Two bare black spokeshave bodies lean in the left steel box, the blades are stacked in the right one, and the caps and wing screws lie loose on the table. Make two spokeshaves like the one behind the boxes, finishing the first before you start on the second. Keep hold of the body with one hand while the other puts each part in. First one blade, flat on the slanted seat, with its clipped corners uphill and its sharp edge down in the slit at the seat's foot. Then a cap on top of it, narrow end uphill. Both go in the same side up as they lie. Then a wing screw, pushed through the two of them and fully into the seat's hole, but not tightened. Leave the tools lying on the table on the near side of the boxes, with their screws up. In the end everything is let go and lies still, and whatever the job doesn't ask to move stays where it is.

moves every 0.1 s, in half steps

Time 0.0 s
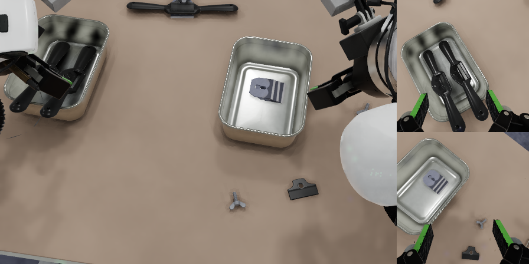C556 R553658384485584552586484549091e587551254 L442663391520588542576512437090e383552274

R492502505496494496463 L499500492500492498460
R485506509493490490463 L501498484498486496460
R464510523485476481466 L501496462498470494460
R448516532478466474476 L500494446495454490467
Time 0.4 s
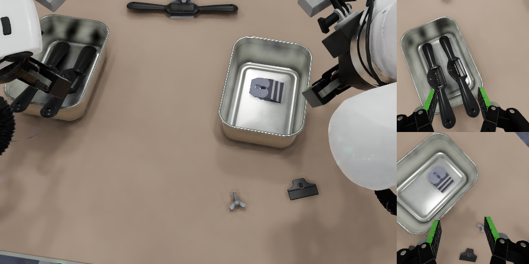C556 R548660386488589544577480561064e585552260 L443663386518589543587507450064e384553268

R433518545468454472485 L500494438497450492476
R427520549464446471495 L500492440497450490485
R423520550462444475500 L497494458500464494494
R423518550462444479500 L498496474500480496500
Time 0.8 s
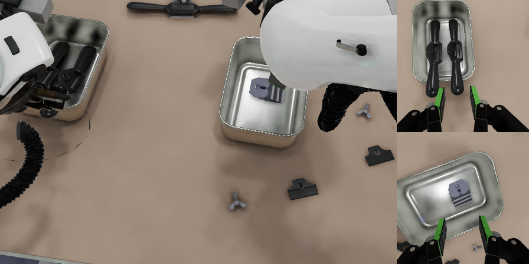C556 R532665394495599516542487590054e579556281 L443661376510588546598501478044e387556253

R439526541469454484500 L497500492500490498500
R452534534473464490500
R475536518486480495500
R488530507494494498500
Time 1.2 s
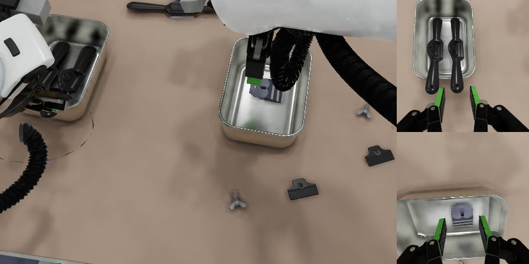C556 R524672400500600500521500598054e573565298 L443661375509588546598500481044e388556252

R500512500
hold
hold
hold
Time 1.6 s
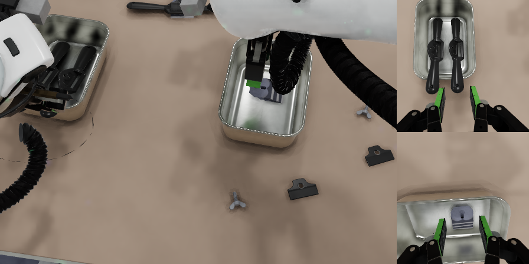C556 R524674400500600500521500598054e573565299 L443661375509588546598500481044e388556252

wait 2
R500506498 L500506502
R500512498 L500512506
R500514500 L502512506
R498512502 L505512508
R498512502 L505512508
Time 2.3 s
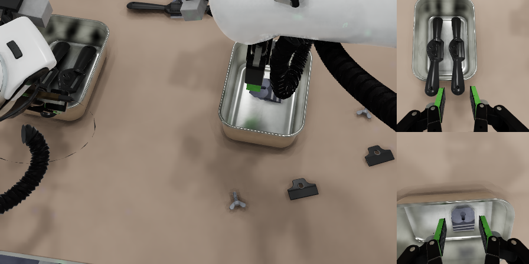C556 R524675399500600499520501598054e573565299 L443663376508588546598501481044e389556254

R500512502 L503512508
R500514502 L503512508
R500516502 L503512508
R498514502 L505512508
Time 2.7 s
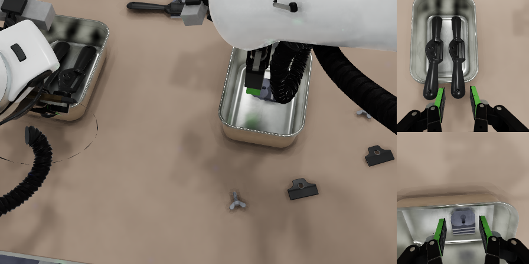C556 R524678399500600499520501598054e573566300 L443666377508588546598501481044e391555257

R498514502 L505512508
R498512502 L505510508
R500512502 L502510506
R500514502 L503510508
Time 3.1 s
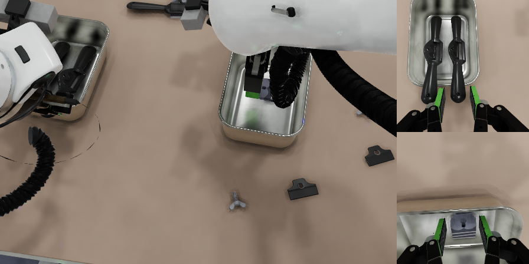C556 R524681399500600499520501598054e572567301 L443668379508588546598501481044e393554260

R500516502 L503512508
R498514502 L505510508
R498514502 L504508506
R498512502 L504506506
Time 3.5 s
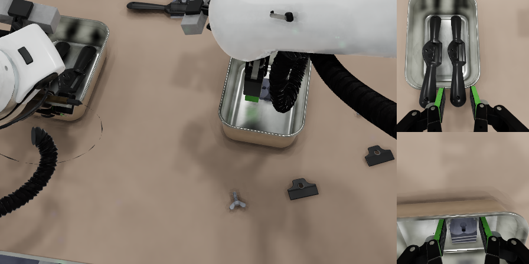C556 R524683399500600499520501598054e572567302 L444670379508588546598501481044e394554262

R500512502 L502506504
R500512502 L502504504
R500510502
R498510500
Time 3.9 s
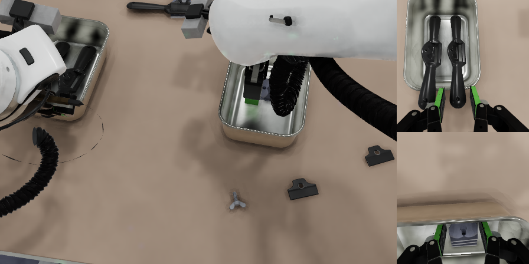C556 R524685399500600499520501598054e572568302 L444670380508588546598501481044e394554263

R498508502
R500510502
R500512502
R500500500 L500500500
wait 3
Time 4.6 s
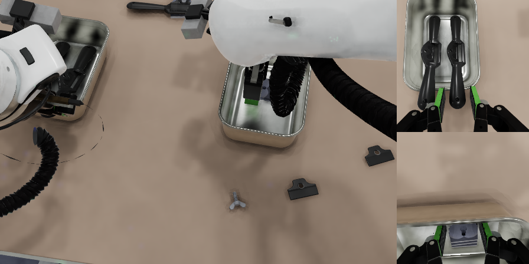C556 R524685399500600499520501598054e572568302 L444670380509588546598500481044e394554263

R500496500 L500500500500500500464
R500494500 L500500500500500500464
R500494500500500500471 L500500500500500500468
R500498498500500500471 L500500500500500500477
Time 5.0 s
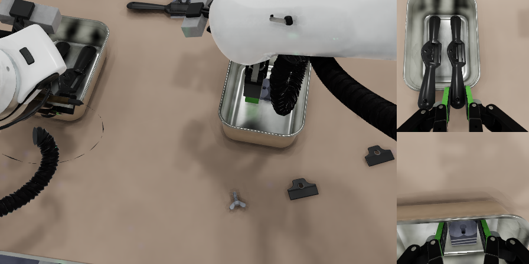C556 R524684400500600500520500598048e572568302 L444670380509588546598500481026e394554263

R500500500500500500474 L500500500500500500482
R500500500500500500482 L500500500500500500482
R500486500500500500482 L500492498506500500482
R500472500500500500482 L500482494512500497490
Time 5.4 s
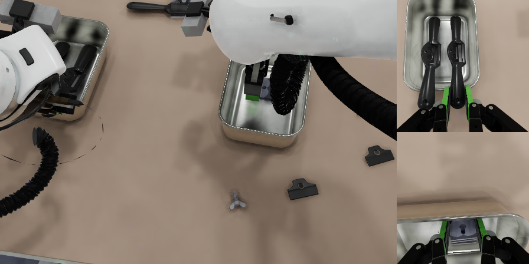C556 R524684400500600500520500598043e572567302 L444670380509588547598500481026e394554263

R500438498 L497466488522500496490
R498416498 L495458484528502496490
R478428478504516500490 L497464480524512498490
R461456461510532497490 L496476476514520503490
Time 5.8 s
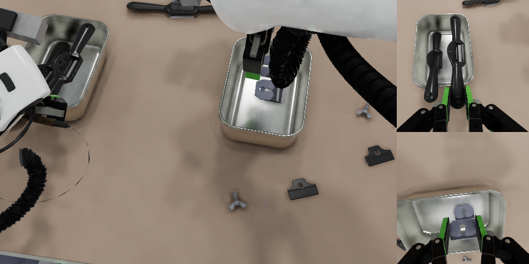C556 R522668397500600502529498596043e573563294 L444662376514578561597502475026e393557249

R443492438520544495490 L502490476500530506490
R439500434524552494490 L504496474495536508490
R443502432526554498490 L504510468487546509490
R443502436524552500490 L504516466483552509490
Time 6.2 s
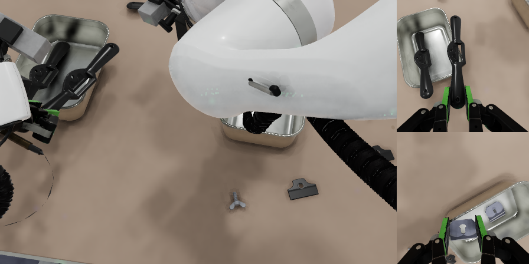C556 R509667383506598517562483576043e571558284 L445662370525582552585507448026e377556253

R446502440524550500490 L505522464480560507490e365502574
R444502440524548502490 L509522461480566505490e365514578
R444500442526548504490 L509522459484570501490e367528578
R448500440527548506490 L509522457484572497490e373540577
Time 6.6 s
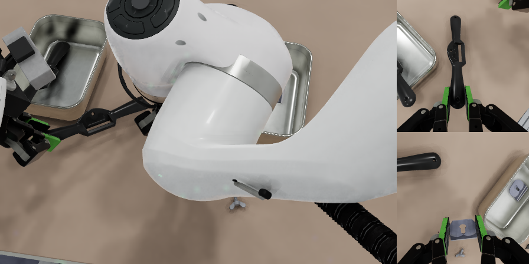C556 R497667370512594531586474545043e569557277 L446667362538588528554503416026e353559267

R446498440529546508490 L509522457487572491490e383550575
R441498438529546510490 L509520461489568487490
R441498438531546512490 L508516465495562482490
R441500438531548514490 L508516465497562480490
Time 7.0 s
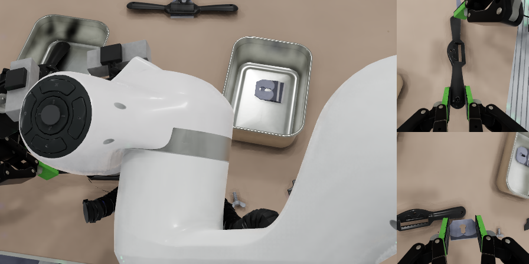C556 R485667356517587545597477507043e565557273 L447672353553585500507496400026e333570281

R435500436533548518490 L508516465498560474490
R433500437533548520490 L508518467500556472490
R442504446531540518490 L506520475502544474490
R451510455527534516490 L505522480502536478490
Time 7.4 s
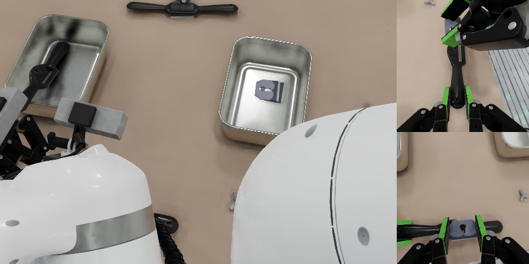C556 R472667343523578558596494471043e558559273 L449677346564574478469499405026e321583292

R470522480517522511490 L503528492501520488490
R484532495510512505490 L502530500500506494490
R497534510504506504490 L502524504
R499532512 L502516500
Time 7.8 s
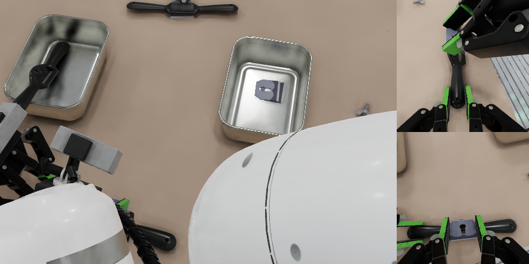C556 R469674341525575561593500463043e552562274 L449682346566571475464500407026e320587297

R501516508 L500506500
R500504504
hold
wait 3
R500506502504502502490
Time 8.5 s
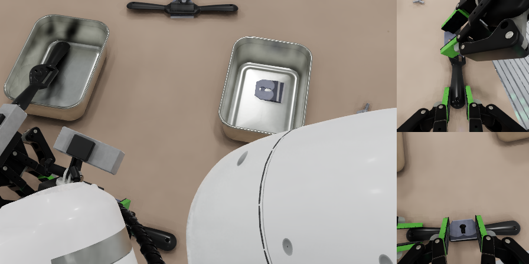C556 R470675342524575561593500463043e552563275 L449683346566571475464501407026e320587298

R502512504506506502490
R504516504
R503514508
R501508510
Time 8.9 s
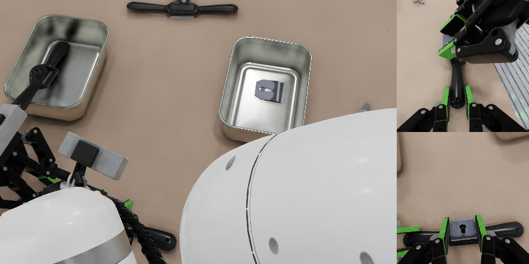C556 R470677343525574562592502461043e550563276 L449683346566571475464501407026e320587298

R501510508
R500510504
R500508504
R500508502
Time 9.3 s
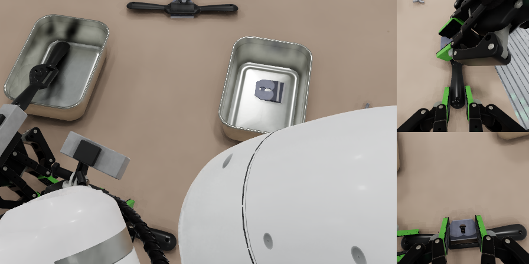C556 R471679344525574562592502461043e550564276 L449683346566571475464501407026e320587298

R498508500
R498504500
hold
hold
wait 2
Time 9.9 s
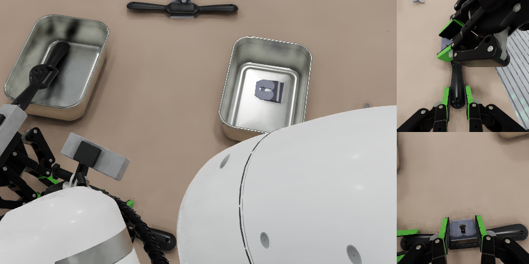C556 R470679344525574562592502461043e550564277 L449683346566571475464501407026e320587298

R500502500500500500514
R500502500500500500509
R498488496500500500509
R497474492
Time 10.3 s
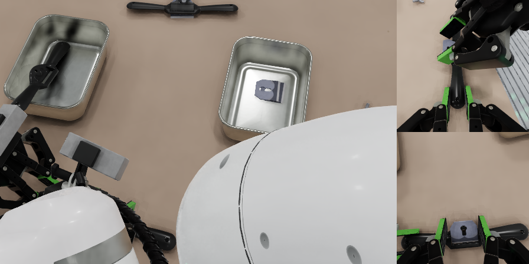C556 R470678344525574563592502461052e551563276 L449683346566571475464501407026e320587298

R511458487494496498500
R525452484488494499500
R560472498478490500500
R587496510472484498500
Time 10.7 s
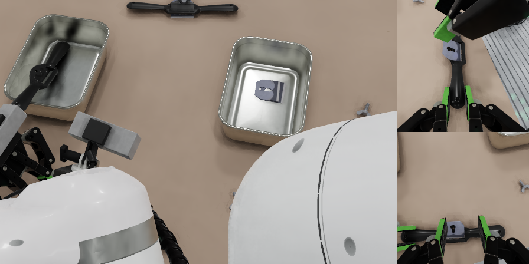C556 R477671343523580556594497467052e560558271 L449683346566571475464501407026e320587298

R614514520464478499500
R624510519460472499500
R621506515460472501500
R615506516462474505500
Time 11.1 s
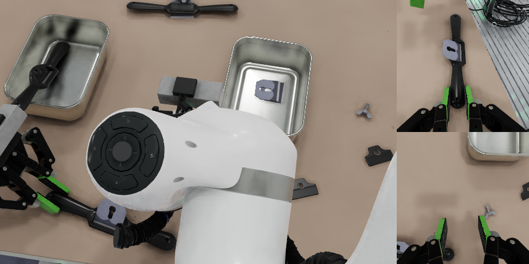C556 R500673347516591539598489485052e575553266 L449683346566571475464501407026e320587298

R607510514464474505500
R605508516466474506500
R603506515469474508500
R603504515467472510500
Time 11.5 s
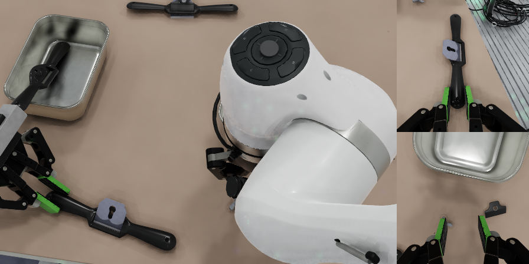C556 R525675352506599515599492509052e585552262 L449683346566571475464501407026e320587298

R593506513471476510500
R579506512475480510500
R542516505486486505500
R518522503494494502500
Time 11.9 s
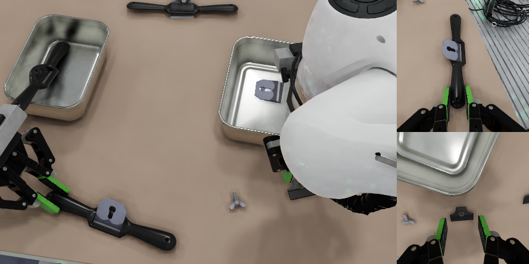C556 R540677354501600501598499522052e588552263 L449683346566571475464501407026e320587298

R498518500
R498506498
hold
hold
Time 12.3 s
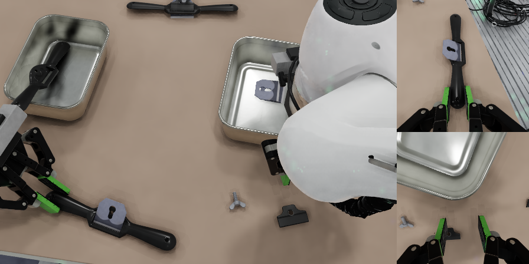C556 R539679354501600501597499522052e587552264 L449683346566571475464501407026e320587298

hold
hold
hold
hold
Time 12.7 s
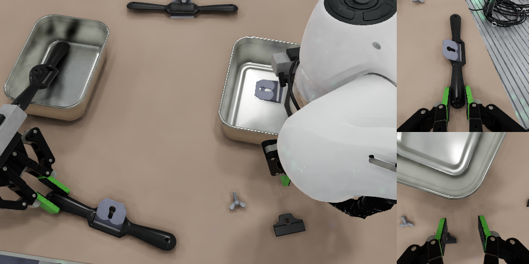C556 R539679354500600501597499522052e587552264 L449683346566571475464501407026e320587298

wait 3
R493498484
R488494471498502500500
R474486440
R464482420500504500500
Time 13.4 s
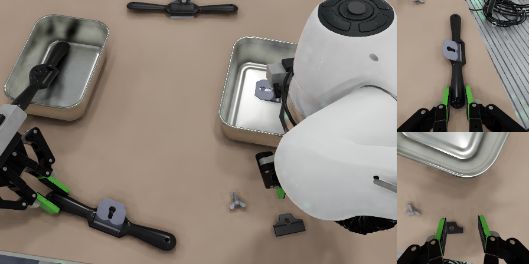C556 R537677348500600499598500522052e589552260 L449683346566571475464501407026e320587298

R471500436
R488518467
R500520500
R496508502
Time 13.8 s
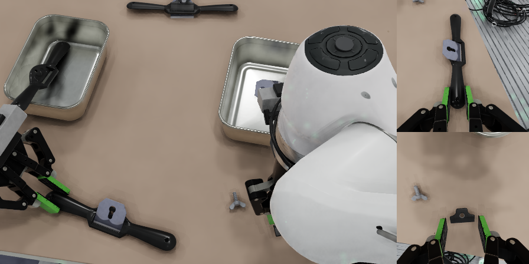C556 R533679339500600500598500520052e591551256 L449683346566571475464501407026e320587298

R496496502
R498498500
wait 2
R500510500
R500520502
R500532504
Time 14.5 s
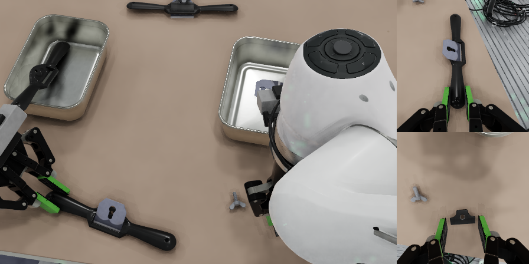C556 R533680339500600500598500520052e591551256 L449683346566571475464501407026e320587298

R498534504
R498524502
R500514502
R500506502
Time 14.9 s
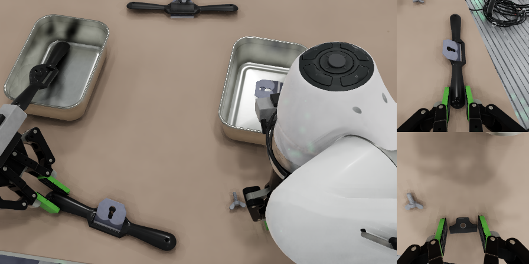C556 R533685339500600500598500520052e588552260 L449683346566571475464501407026e320587298

R500506502
R500506502500498502474
R500504502500498502474
R500504500500500500476
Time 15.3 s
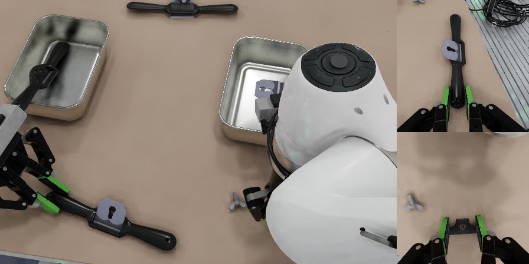C556 R533685339500600500598500521043e588552260 L449683346566571475464501407026e320587298

R502504500500500500482
R500490500500500500482
R500476500500500500482
R476458500508506497490
R454450497514512495490
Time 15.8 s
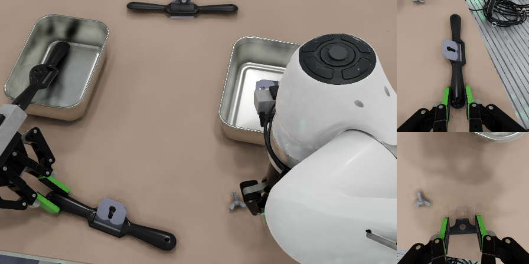C556 R529680339500600503598499518043e589551257 L449683346566571475464501407026e320587298

R419466494525520490490
R404480497531526490490
R392488500535526491490
R394488502533528492490
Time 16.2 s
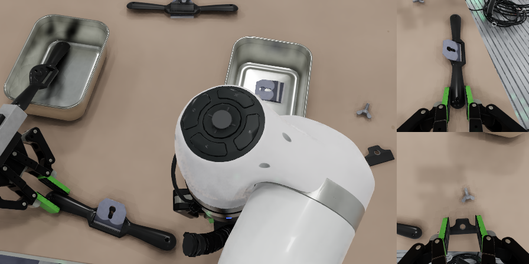C556 R509675337508597524600492499043e582552258 L449683346566571475464501407026e320587298

R394484506536528493490
R388484502538528495490
R382484503542528499490
R378482503544528499490
